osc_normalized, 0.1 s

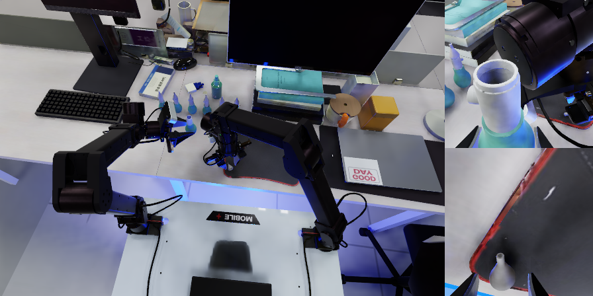R 223 19 29, -19 -11 -98, 49 -87 1, 37. L 290 164 150, 31 -92 -26, -95 -32 0, 38. Camera -156 32 819, 49 2 -87, 7 -100 1

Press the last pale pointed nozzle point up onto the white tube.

[-0.004, -0.002, -0.018, 0.000, 0.000, 0.000, 0.15, 0.000, 0.000, 0.000, 0.000, 0.000, 0.000, 1.00]
